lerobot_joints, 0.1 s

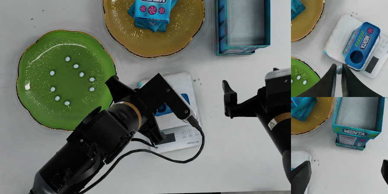R joints 11 72 -40 3 22 -3, 317 -232 155, 61 13 -78, 20 -98 -1, 99. L joints -45 102 -86 -4 60 8, 282 -15 168, 18 -25 -95, -80 -60 1, 6. Camera 288 -29 805, 0 2 -100, -4 -100 -2
{"right_j1.pos": 10.5, "right_j2.pos": 71.8, "right_j3.pos": -39.7, "right_j4.pos": 2.8, "right_j5.pos": 22.1, "right_j6.pos": -3.3, "right_grip.pos": 99, "left_j1.pos": -45.0, "left_j2.pos": 101.8, "left_j3.pos": -86.4, "left_j4.pos": -4.0, "left_j5.pos": 60.0, "left_j6.pos": 8.4, "left_grip.pos": 6}

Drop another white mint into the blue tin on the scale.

{"right_j1.pos": 10.5, "right_j2.pos": 71.8, "right_j3.pos": -39.7, "right_j4.pos": 2.8, "right_j5.pos": 22.1, "right_j6.pos": -3.3, "right_grip.pos": 100, "left_j1.pos": -47.8, "left_j2.pos": 102.8, "left_j3.pos": -89.2, "left_j4.pos": -3.0, "left_j5.pos": 61.2, "left_j6.pos": 4.7, "left_grip.pos": 3}
